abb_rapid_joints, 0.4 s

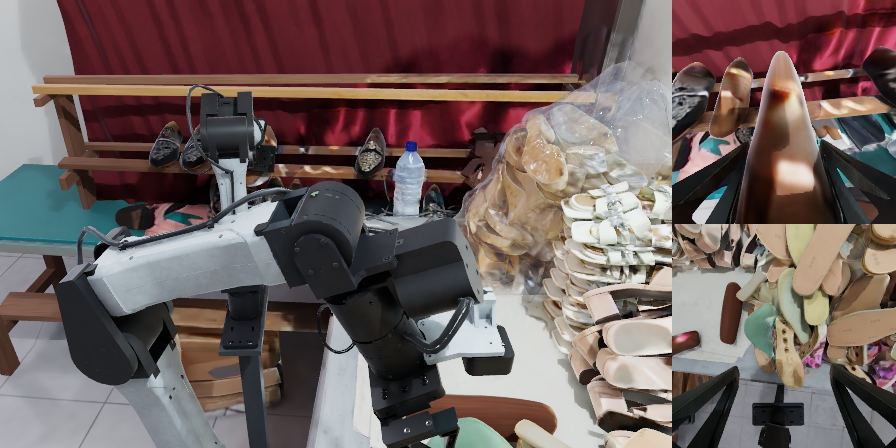R joints -12 76 97 -85 -7 -10, 269 -268 305, 45 2 -89, 0 -100 -3, 98. L joints 96 95 49 20 13 8, -8 699 143, 14 89 -43, 98 -17 -3, 73. Camera 159 -651 763, 2 85 -52, 100 -3 0
T_ROB_R: MoveAbsJ [-12.3,76.1,97.1,-84.7,-6.8,-10.4], vmax, fine, tool0;
T_ROB_R: g_MoveTo 98.2;
T_ROB_L: MoveAbsJ [95.9,94.9,48.6,19.7,13.4,8.2], vmax, fine, tool0;
T_ROB_L: g_MoveTo 72.9;

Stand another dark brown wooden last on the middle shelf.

T_ROB_L: MoveAbsJ [95.2,106.0,57.5,22.4,11.4,6.9], vmax, fine, tool0;
T_ROB_L: g_MoveTo 31.6;
